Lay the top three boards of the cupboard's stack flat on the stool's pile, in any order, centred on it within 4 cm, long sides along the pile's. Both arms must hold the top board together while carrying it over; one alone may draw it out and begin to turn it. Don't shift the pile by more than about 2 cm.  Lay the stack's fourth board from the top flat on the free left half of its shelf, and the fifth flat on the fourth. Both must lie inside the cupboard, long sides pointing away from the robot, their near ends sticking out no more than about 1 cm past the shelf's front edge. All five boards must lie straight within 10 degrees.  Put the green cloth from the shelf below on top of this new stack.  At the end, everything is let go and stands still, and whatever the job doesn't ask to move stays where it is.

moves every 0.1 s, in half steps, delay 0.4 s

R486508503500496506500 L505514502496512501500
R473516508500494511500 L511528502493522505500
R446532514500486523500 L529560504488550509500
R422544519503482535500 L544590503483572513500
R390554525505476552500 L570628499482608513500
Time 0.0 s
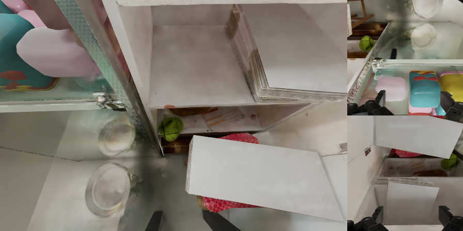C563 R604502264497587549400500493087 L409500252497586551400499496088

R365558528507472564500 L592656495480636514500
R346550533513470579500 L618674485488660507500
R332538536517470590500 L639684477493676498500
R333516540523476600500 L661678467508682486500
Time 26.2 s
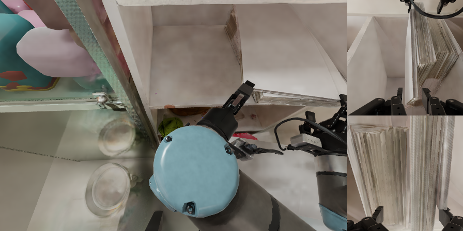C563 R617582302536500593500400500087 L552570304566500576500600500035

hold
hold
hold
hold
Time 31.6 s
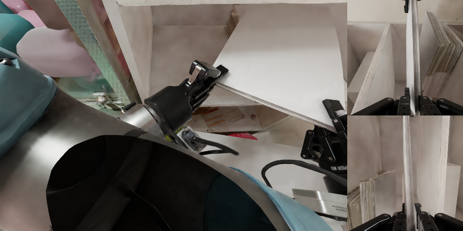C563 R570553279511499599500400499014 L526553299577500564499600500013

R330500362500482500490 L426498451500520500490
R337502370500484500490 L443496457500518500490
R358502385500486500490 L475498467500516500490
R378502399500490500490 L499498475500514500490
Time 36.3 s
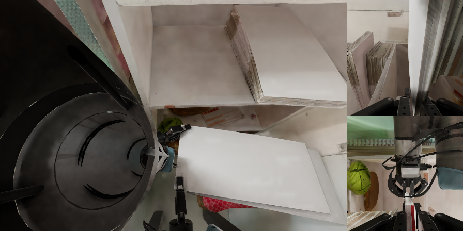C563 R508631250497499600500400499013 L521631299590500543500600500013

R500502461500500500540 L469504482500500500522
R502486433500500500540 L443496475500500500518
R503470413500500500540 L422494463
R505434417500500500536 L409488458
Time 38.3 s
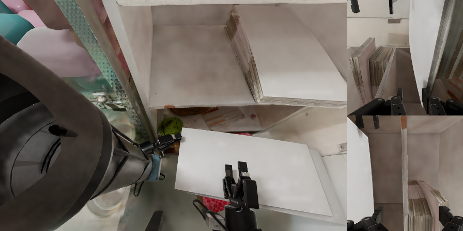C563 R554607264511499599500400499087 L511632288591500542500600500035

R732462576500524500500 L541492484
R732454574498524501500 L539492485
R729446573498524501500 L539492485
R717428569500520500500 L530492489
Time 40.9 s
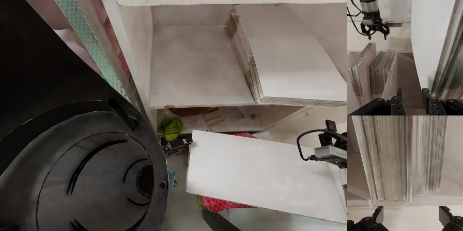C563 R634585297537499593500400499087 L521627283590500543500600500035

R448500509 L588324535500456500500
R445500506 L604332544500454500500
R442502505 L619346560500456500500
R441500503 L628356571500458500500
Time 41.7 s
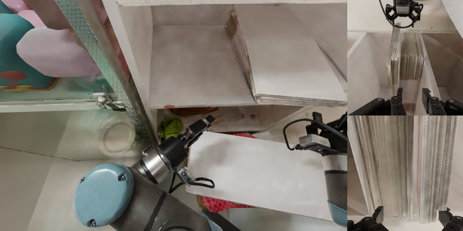C563 R626585303537499593500400499087 L533588290575500566500600500035

R485502501 L558468551500494500500
R494502502 L536482531
L519494516
L510498509
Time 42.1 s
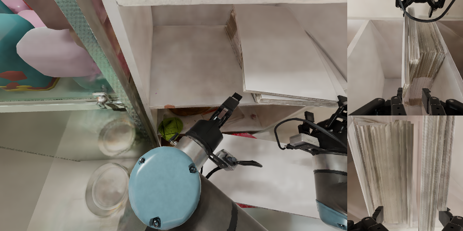C563 R619585304537499593500400499087 L547576300567500574500600500035

L504500505
hold
hold
hold
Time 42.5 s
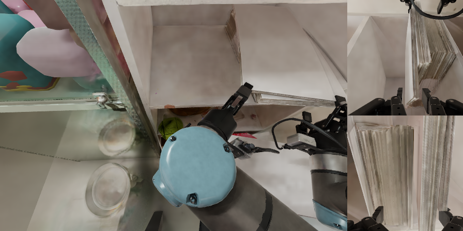C563 R618585304537499593500400499087 L553573305565500576500600501035

hold
hold
L511500513
L526500529
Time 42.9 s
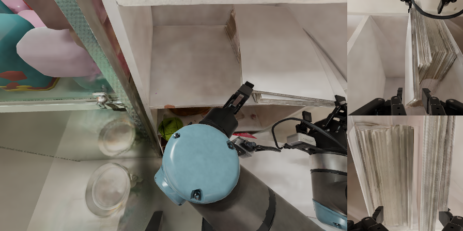C563 R618585304537499593500400499087 L553573306565500576500600500035

L540500543
L549500554
R497498482 L541500544500500500466
R497496465 L529500532500500500466
R488478436500498500488 L518500519500500500466
R480460413500496500488 L510500509
R460426417500492500470 L501480504500500500476
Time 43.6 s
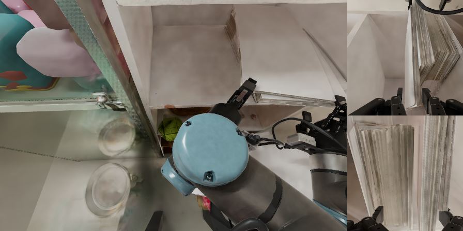C563 R618585304537499593500400499087 L557573310565500576499600500035

R441398428500490500470 L496460501500500500488
R425376456500486500462 L491430499500500500488
R417360480500486500465 L487402499500500500488
R427372504500486500477 L485396499
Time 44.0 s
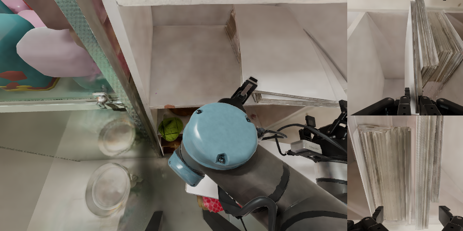C563 R617583298536499593500400499082 L560573313565500576499600500013

R441386525500488500483 L482398498
R469420553500492500495 L487422499
R491448576 L489444498
R509470591 L493466498
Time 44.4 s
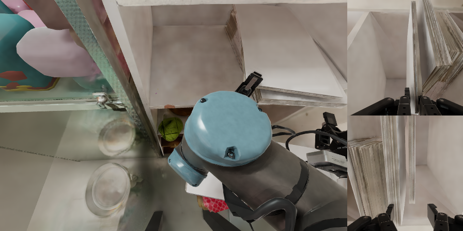C563 R611572291532500595500400500057 L560568313565501576499600500013

R518486598 L496480500
R520494593 L496486500
R519498585 L497490499
R515496561502500499487 L497492499
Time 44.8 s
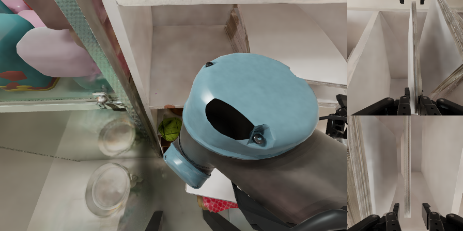C563 R605559297528500596500400500040 L558558313565501576499600499013

R509494540502500499487 L497494499
R504492522500500500460
R502490512500500500460
R500492506500500500470
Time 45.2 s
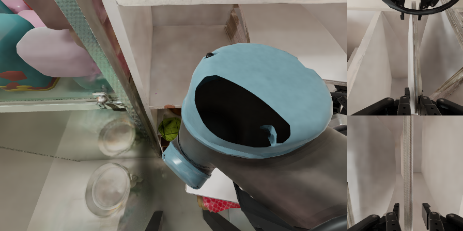C563 R607558306527500596500400500040 L558556313565501576499600500013

R499494503500500500473
R499494503500500500486
R499494503502500499486 L500504500
R498494501502500499486 L500504500
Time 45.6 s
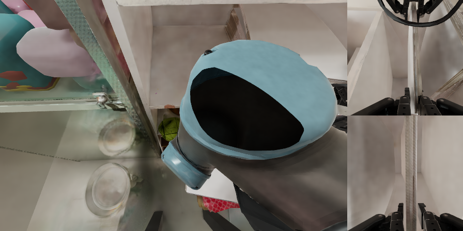C563 R608557311527499596500400499026 L557555313565500576499600500013

R498494501 L500504500
R498496501 L502504499
L502504499
L502504499
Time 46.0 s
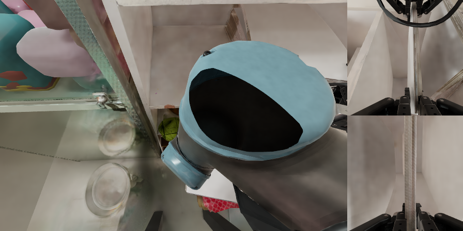C563 R608557311528500596500400500014 L557555313565500576499600500013

hold
hold
hold
hold
hold
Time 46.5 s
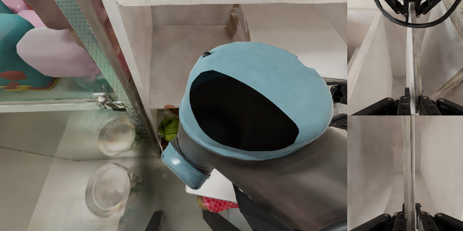C563 R608556311528499596500400499014 L557555313565500576499600500013

hold
R489502489498498501490 L492498495
R478502481498496501490 L482498492502504499490
R451502455498492501490 L456496480502506499490
R424502435500488500490 L434494472502510499490
R391502405500484500490 L405492459502514499490
R365502380500482500490 L383492451502518499490
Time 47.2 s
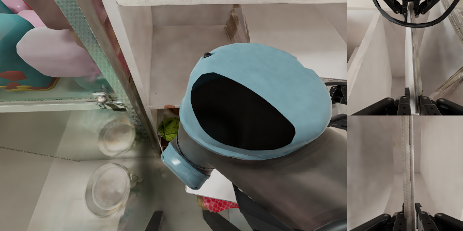C563 R608556311528499596500400499014 L557556313565501576499600500013

R345502364500480500490 L369492443502520499490
R332502352498478501490 L361494439502520499490
R326504346498478501490 L358494436502520499490
R322504341498478501490 L358496436502520499490
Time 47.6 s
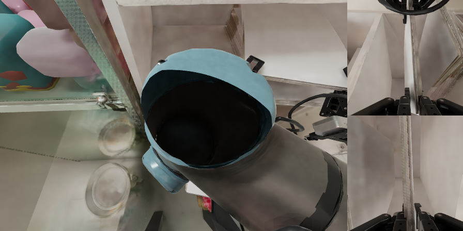C563 R600556304523499597500400499013 L550556310568501573499600500013

R317504341500478500490 L362496437502522499490
R315504339500478500490 L367496437502522499490
R315504341500480500490 L373496437502522499490
R314502342500480500490 L380496439500522500490
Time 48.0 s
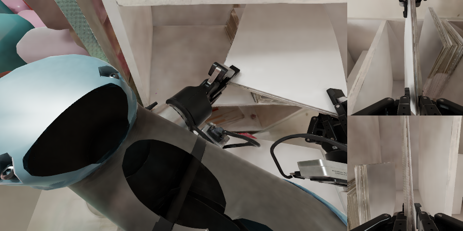C563 R580556288515499599500400499013 L534556303574501567499600500013

R318502347500480500490 L392496443500520500490
R317500351500482500490 L402496445500520500490
R327500360499484498490 L426494453500518500490
R335500370499484498490 L446496459502518499490
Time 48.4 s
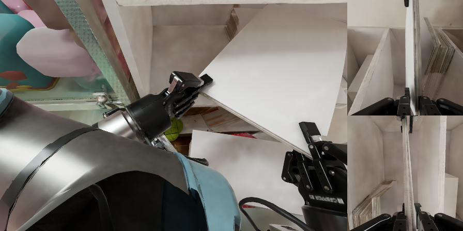C563 R557556269505499600500400499013 L519556295580500560499600500013

R359500389499488498490 L480496469502516499490
R381500406500490500490 L507498478502514499490
R404504427 L534502487502512499490
R421510444 L552506495500510500490
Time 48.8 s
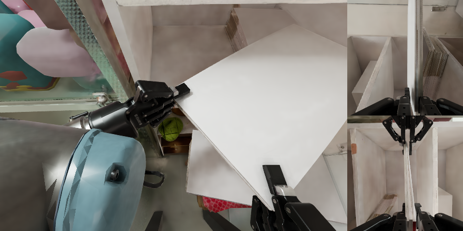C563 R535556252498499600500400499014 L507556289585501553499600500013

R430524462 L564518499500508500490
R435536476 L570532503500508500490
R442566488499502498490 L568560504502506499490
R448592498 L563588504502506499490
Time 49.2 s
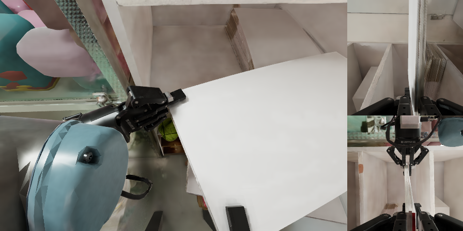C563 R521556241493499600500400499013 L506556285588500548500600500013

R462630502499504498490 L548626503
R474660506500506500490 L536656504
R486684514500506500490 L521680511
R493698522500506500490 L512694519
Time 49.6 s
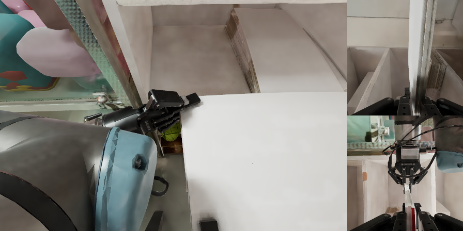C563 R512560236493499600501400499013 L515560285590500544500600500013

R499704537500506500490 L505700535
R502706551 L500700549
R502688561 L497682559
R502672568 L495666566
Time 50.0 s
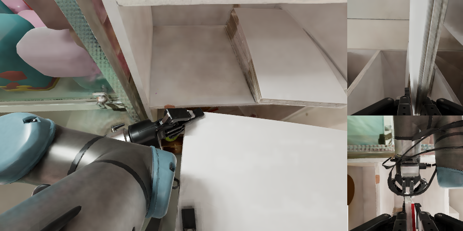C563 R508578237494499600501400499013 L520577286590500543500600500013

R502636561 L494632558
R503606552 L495602549
R503570537 L496566534
R505544524 L495540521
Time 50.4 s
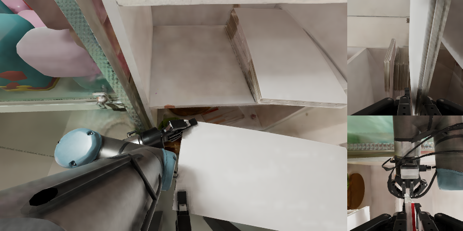C563 R507601242496499600501400499013 L520601291590500543500600500013

R503524514 L496520512
R505514509 L498510505
R504508505 L497504503
R504504505
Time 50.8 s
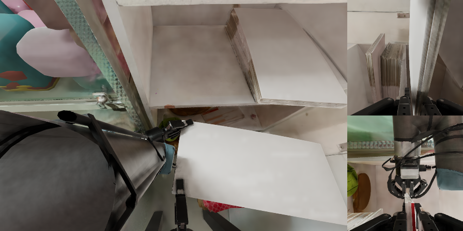C563 R507615248496499600501400499013 L520614297590500543500600500013

R505504502
R505504502
R505504502
R505504502
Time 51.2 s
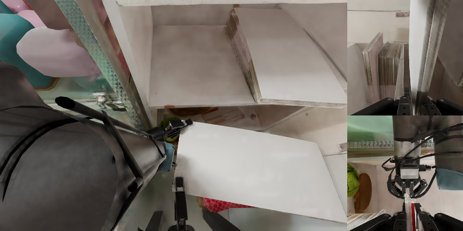C563 R507617249496499600501400499013 L520616298590500543500600500013

R505502502
R503502503
hold
hold
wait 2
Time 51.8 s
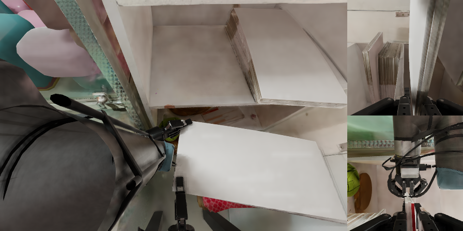C563 R507617249496499600501400499013 L520616299590500543500600501013

R503518501 L499516498
R503534501 L500532500
R501562504 L500560500
R501586504 L500584500
R501588504 L500588500
R501584502 L500584500
R501570502 L499570498
R501556502 L499556498
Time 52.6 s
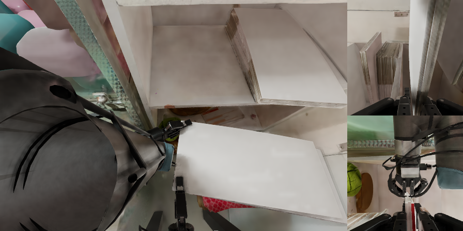C563 R507621250496499600501400499013 L520620299590500543500600501013

R501538502500502500540 L499538498500502500522
R503524501499502498540 L499524498500502500522
R502512482499502498540 L483512489500502500522
R503504463500502500540 L468506482500500500522
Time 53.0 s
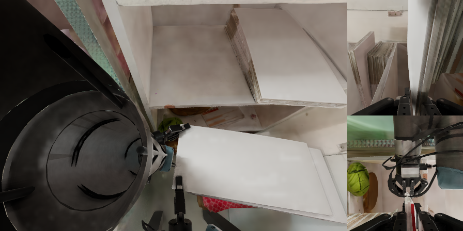C563 R507630250496499600500400499013 L520630299590500543500600501013

R502484437500500500540 L441500473500500500517
R501466418500500500540 L422498463
R503430424500500500536 L408492460
R504398437500500500534 L401484459
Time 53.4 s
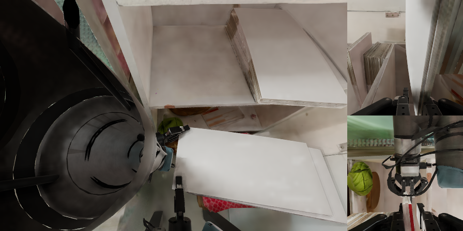C563 R508634250497499600500400499030 L519633299591500542500600501025

R530382472499502498527 L420470470
R555376503499504498514 L440458484
R602388543499508498500 L479460489
R642404574499510498500 L508468488
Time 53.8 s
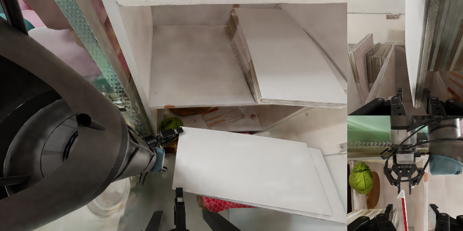C563 R508630242498499600501400499067 L511634295591500542500600500035

R674426596500514500500 L525478488
R693444608500516500500 L536486486
R705458612500518500500 L537490486
R712466612500518500500 L537494486
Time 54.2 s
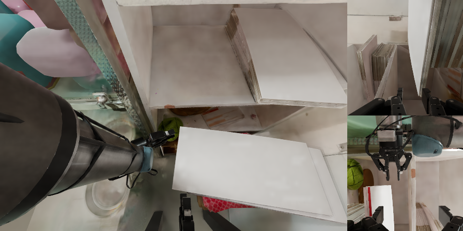C563 R513616241499499600500400499087 L503630292591500542500600500035

R717470608500518500500 L537494486
R719472603500520500500 L538496488
R723476597500520500500 L540496487
R725478592498522501500 L540496487
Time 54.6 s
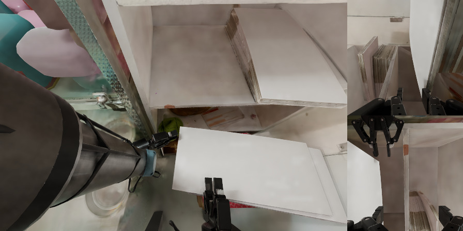C563 R535609254506499600500400499087 L507628290591500542500600500035

R728480587498524501500 L540496487
R728482582498524501500 L539496485
R729480580500524500500 L539496485
R731476579500524500500 L539496485
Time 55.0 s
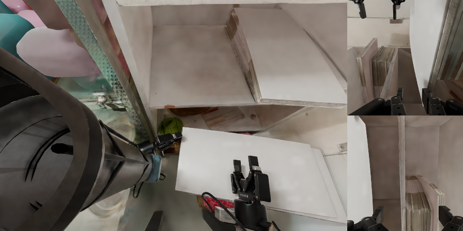C563 R562605268514499599500400499087 L511628288591500542500600500035

R731466577500524500500 L537496486
R730456575500522500500 L537496486
R717438569500520500500 L529496491
R702424564500516500500 L519496495
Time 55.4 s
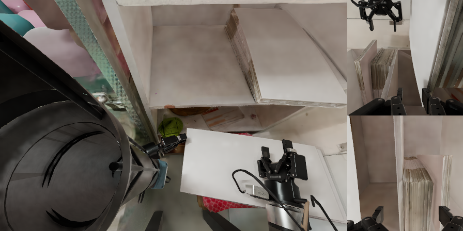C563 R589603279523499597500400499087 L516628286591500542500600500035

R660422550500512500500 L512496498
R624426538500508500500 L506496500
R580444525 L503496501
R546464514 L501496502
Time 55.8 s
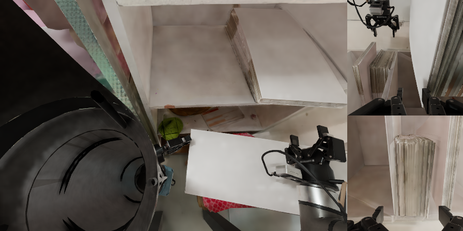C563 R612599287532499595500400499087 L520628285591500542500600500035

R524480508
R512490504
R505496502
hold
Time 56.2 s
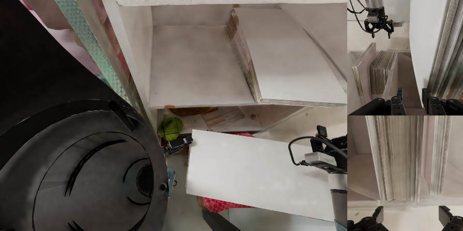C563 R632590293536499593500400499087 L521628284591500542500600500035

hold
hold
hold
R501500515 L490484495
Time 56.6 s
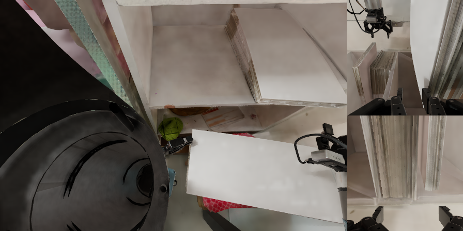C563 R634588294537499593500400499087 L521628284591500542500600501035

R506500532 L482468492
R504500550 L475422490500494500500
R503502565 L472382487500488500500
R488502554 L499346498500476500500
R473502540 L527320509500466500500
